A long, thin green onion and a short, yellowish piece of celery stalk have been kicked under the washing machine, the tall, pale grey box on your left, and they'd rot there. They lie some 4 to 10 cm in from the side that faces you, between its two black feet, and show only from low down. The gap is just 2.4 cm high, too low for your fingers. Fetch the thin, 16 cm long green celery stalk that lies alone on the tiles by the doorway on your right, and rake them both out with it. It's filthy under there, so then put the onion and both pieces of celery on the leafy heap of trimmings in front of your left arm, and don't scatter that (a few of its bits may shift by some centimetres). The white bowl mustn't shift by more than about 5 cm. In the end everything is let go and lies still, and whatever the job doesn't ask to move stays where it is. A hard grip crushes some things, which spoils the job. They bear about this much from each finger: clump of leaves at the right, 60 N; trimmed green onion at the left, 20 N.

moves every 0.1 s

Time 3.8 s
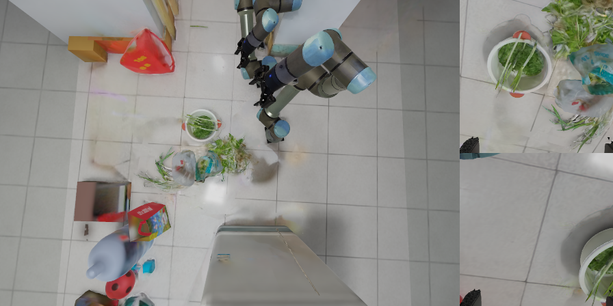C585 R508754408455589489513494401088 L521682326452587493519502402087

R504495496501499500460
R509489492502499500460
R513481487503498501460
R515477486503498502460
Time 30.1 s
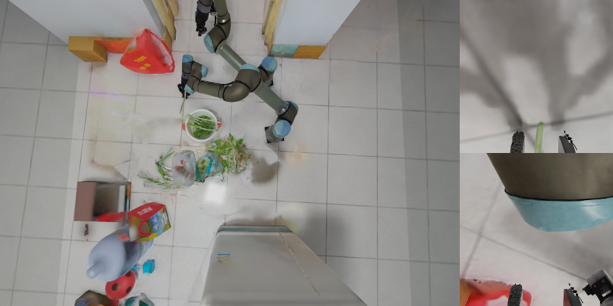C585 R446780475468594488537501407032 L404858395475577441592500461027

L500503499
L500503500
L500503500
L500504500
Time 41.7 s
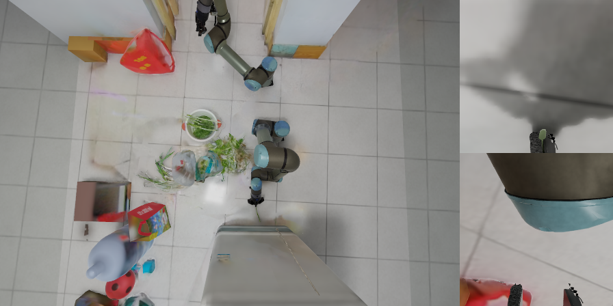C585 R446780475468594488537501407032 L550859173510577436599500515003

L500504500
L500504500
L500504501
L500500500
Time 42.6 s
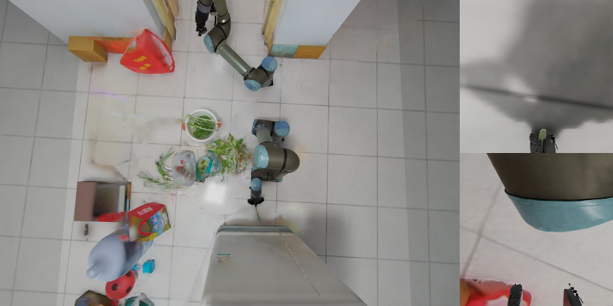C585 R446780475468594488537501407032 L550859173510577436599500515003

L502499488502500501498
L503498485503500501498
L503499485
L503499485
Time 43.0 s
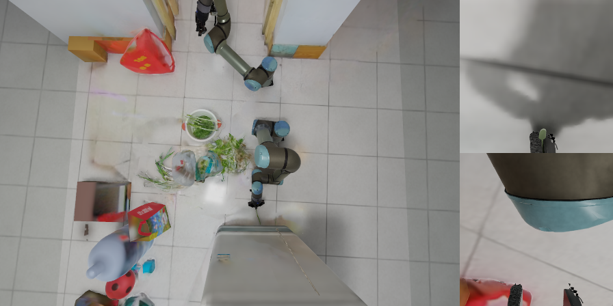C585 R446780475468594488537501407032 L550859168509578438599500515003

L503500484
L503501485
L503501484
L503501485
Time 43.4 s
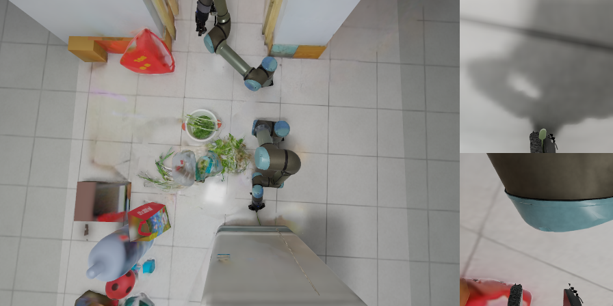C585 R446780475468594488537501407032 L551858163509578438599500515003

L503502485
L503502485
L503502485
L503501485
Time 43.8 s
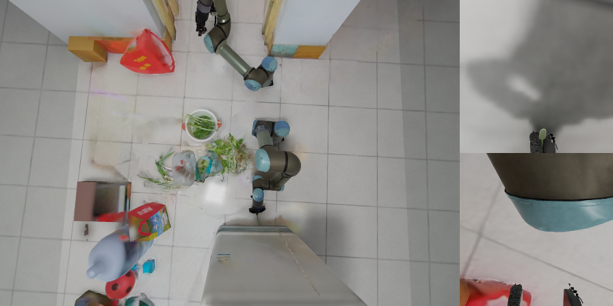C585 R446780475468594488537501407032 L552858156509578438599500515003

L503502485
L503501485
L504502485
L504501484
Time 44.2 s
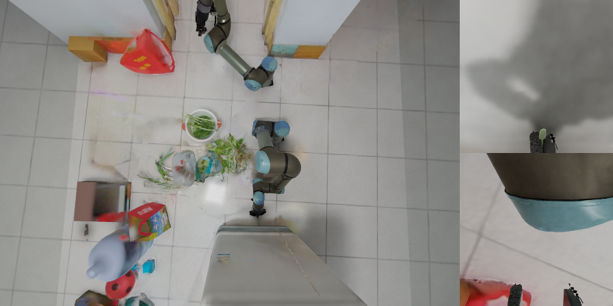C585 R446780475468594488537501407032 L553858151509578438599500515003

L504502484
L503501485
L503502485
L503502485
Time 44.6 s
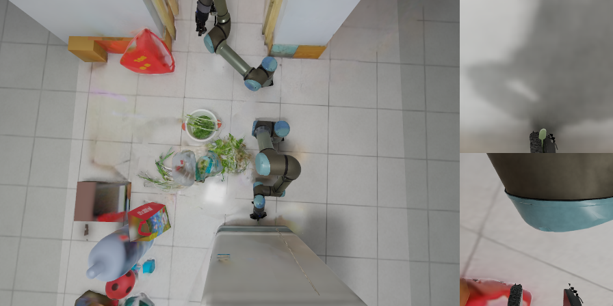C585 R446780475468594488537501407032 L554858145509578438599500515003

L504502485501496500498
L506502485501494500498
L506501488500493500498
L506502494500490500498
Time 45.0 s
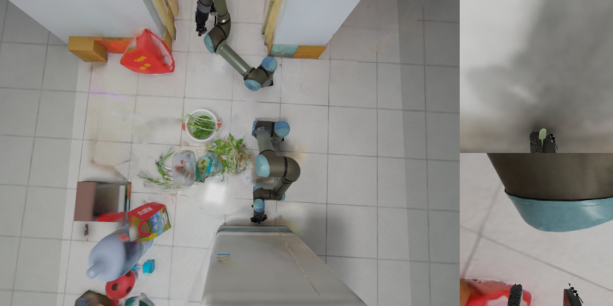C585 R446780475468594488537501407032 L556858140513578439598500522003

L508502499501484500498
L509502500501480500498
L510501501501479500498
L506501505500479500498
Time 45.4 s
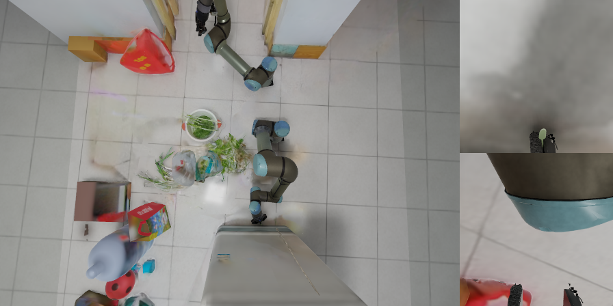C585 R446780475468594488537501407032 L559858140527579445590500544003

L504501508501479500498
L501502512500480500498
L501501514501480501498
L501501515500479501498
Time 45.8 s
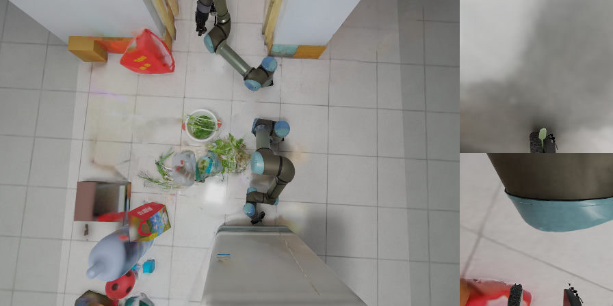C585 R446780475468594488537501407032 L560859144540579454575500566003

L501500515500479500498
L503499514500481500498
L505500515500483500498
L506499512500486500498
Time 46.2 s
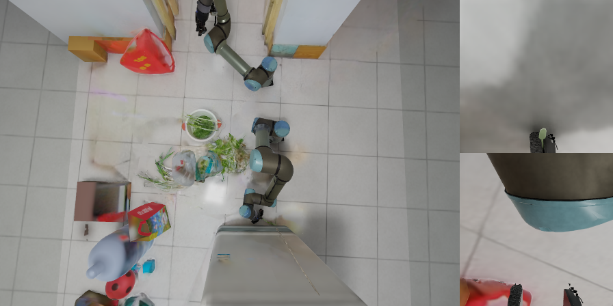C585 R446780475468594488537501407032 L561859150549580465558500582003

L507499512500488500498
L508499512500488500498
L510499513500488500498
L510500514500487500498
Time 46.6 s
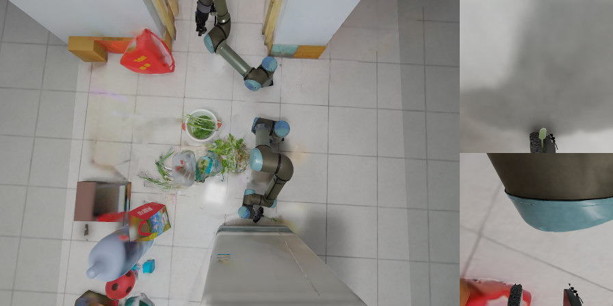C585 R446780475468594488537501407032 L564859154554580473545500589003

L510499513500488500498
L510499513499488500498
L510498512499488500498
L510497513500487500498
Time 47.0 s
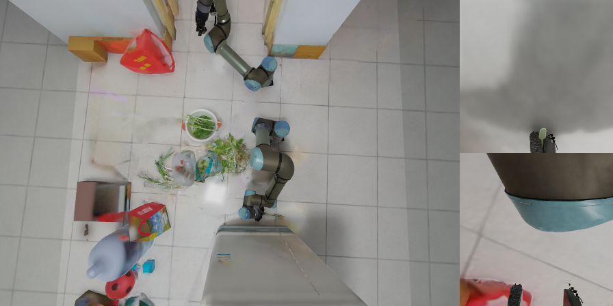C585 R446780475468594488537501407032 L567859159558580481531500595003

L510497513500487500498
L492481510500498500498
L474467507500509500498
L462463506500517500498
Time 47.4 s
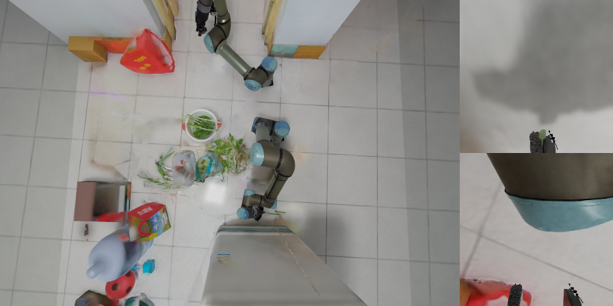C585 R446780475468594488537501407032 L563851162558580481531500595003

L464472506500516500498
L478485504500510500498
L490494502500504500498
hold
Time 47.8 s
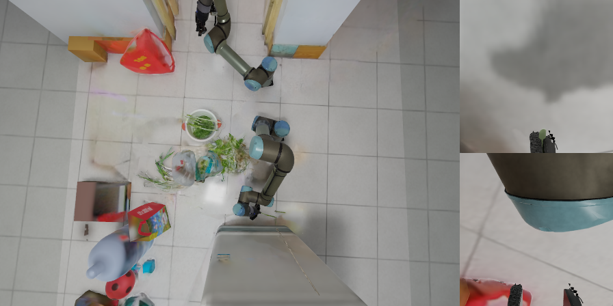C585 R446780475468594488537501407032 L555846164555580475541500591003

hold
L490503500501503500498
L462507498501512501498
L423514497501525501498
L388518501501536502498
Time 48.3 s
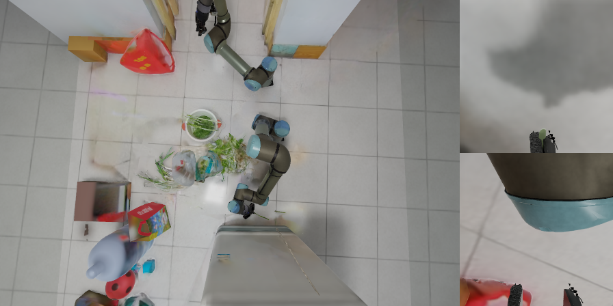C585 R446780475468594488537501407032 L544847163551580468553500585003

L367521511501543501498
L361519522500545500498
L370518531499543499498
L393514533499535499498
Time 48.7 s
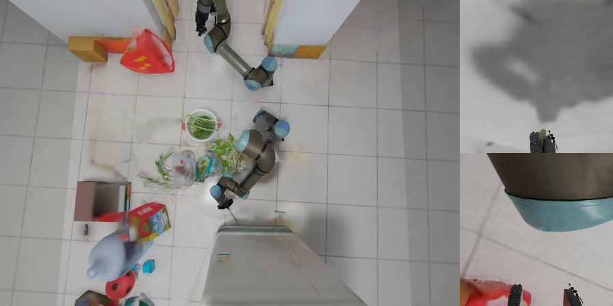C585 R446780475468594488537501407032 L491855171524580445592500540003

L430509526499523499498
L469504513499511500498
L493502503500503500498
hold
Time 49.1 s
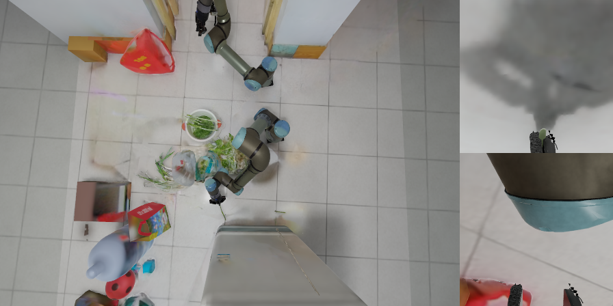C585 R446780475468594488537501407032 L478856176515580442597500526003

hold
hold
L502502494
L503504489
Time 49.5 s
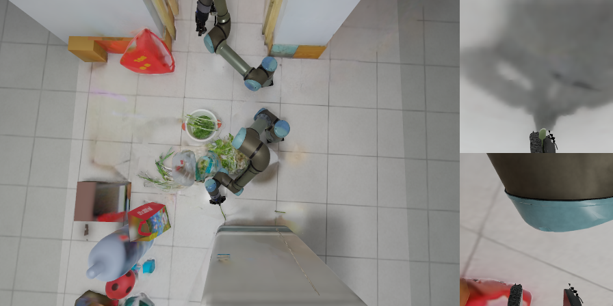C585 R446780475468594488537501407032 L478857175516580442597500526003

L504506485
L504505485
L504504485
L504503485
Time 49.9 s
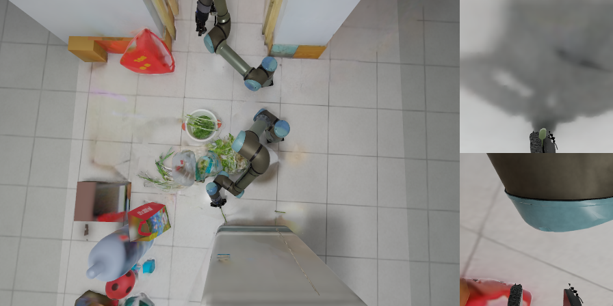C585 R446780475468594488537501407032 L480858170516580442597500526003

L504503484
L504502484
L504501484
L504501485
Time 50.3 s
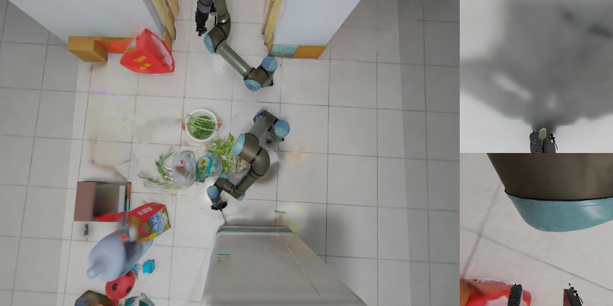C585 R446780475468594488537501407032 L481859164515580442597500526003

L504501484
L504501485
L505501484
L505501485
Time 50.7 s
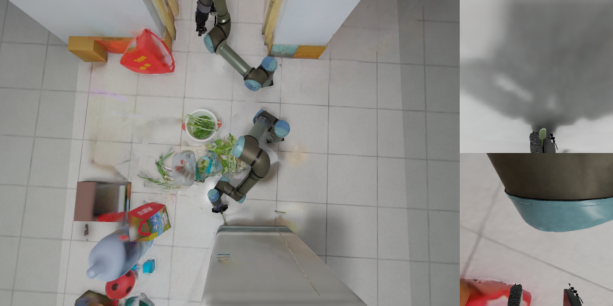C585 R446780475468594488537501407032 L483859158515580442597500526003

L504501484
L504501485
L504501484
L505502485
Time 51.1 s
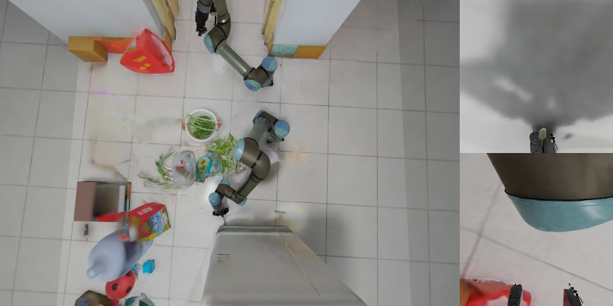C585 R446780475468594488537501407032 L484859153515580442597500526003

L505501485
L507501485500498500498
L507501485
L510501487499495500498
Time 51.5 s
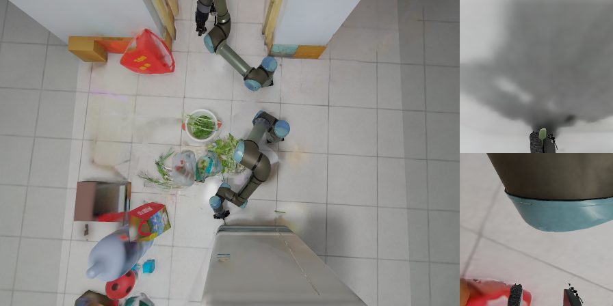C585 R446780475468594488537501407032 L486859148516580442596500527003

L512501490499493499498
L513501491499491499498
L514501492500490499498
L515501493499490500498
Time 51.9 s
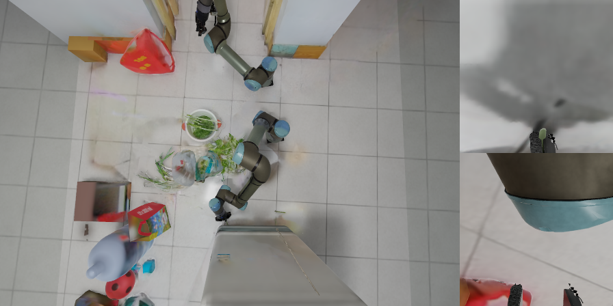C585 R446780475468594488537501407032 L491859144523579443592500538003

L516500494499489500498
L516501495499488499498
L517500496499486499498
L514501498499488499498
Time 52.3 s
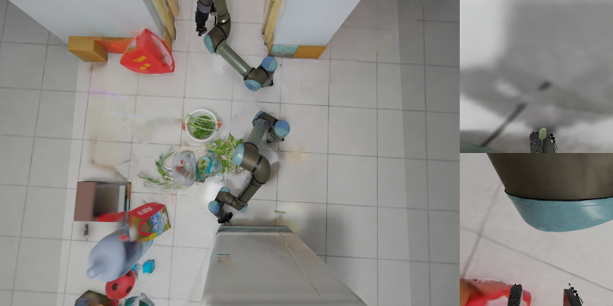C585 R446780475468594488537501407032 L497859142533578446585500552003

L509500505500487500498
L504501512500487500498
L501500514500487500498
L504498512500491500498
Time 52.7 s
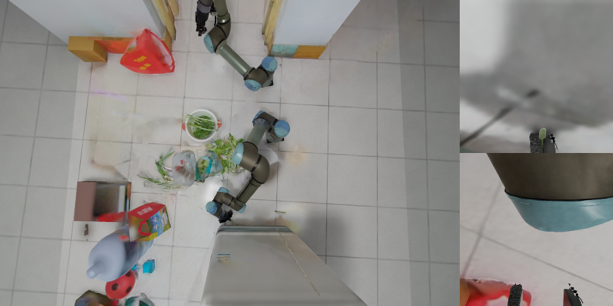C585 R446780475468594488537501407032 L499859146541578452576500565003

L508497510500493500498
L508498508500496500498
L510499502500500500498
L513499497500504500498
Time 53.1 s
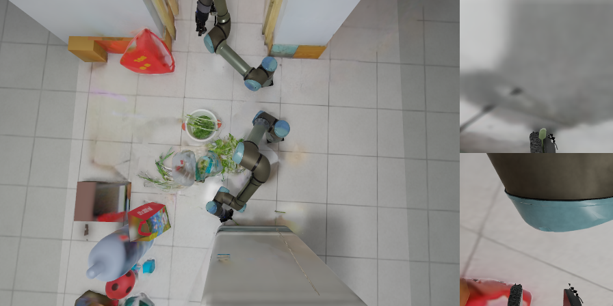C585 R446780475468594488537501407032 L502859148542578454574500567003

L516499495500506500498
L515499495500506500498
L515499495500507500498
L515499495500506500498
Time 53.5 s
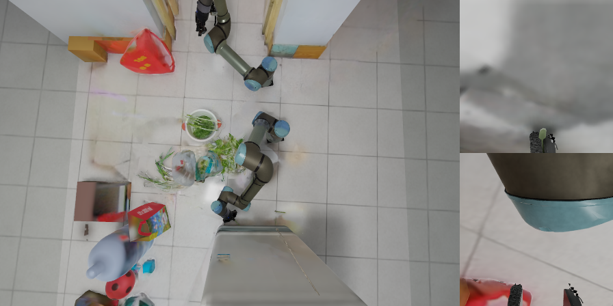C585 R446780475468594488537501407032 L507859146538578450579500561003

L516499495500506500498
L515499495501506500498
L515499495501507500498
L515499495500505500498
